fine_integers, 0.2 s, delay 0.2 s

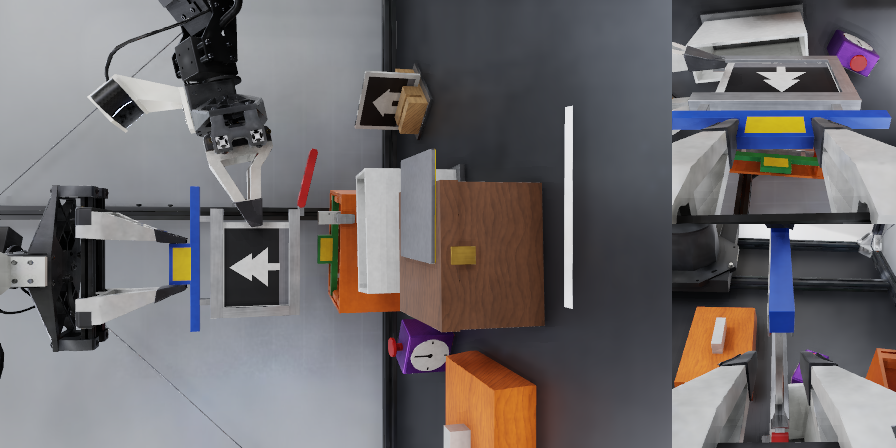R 170 2 225, 5 97 -22, 100 -4 7, 23. L 166 52 305, 1 0 -100, 1 100 0, 40. Camera -297 11 227, 98 1 -17, -17 0 -98
16996,170,22502,-13705,-14025,-11797,2335,16618,5239,30477,109,31309,47,3984

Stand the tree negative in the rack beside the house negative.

16863,1501,22962,-13645,-13960,-11813,2368,16612,5255,30437,84,31310,57,0
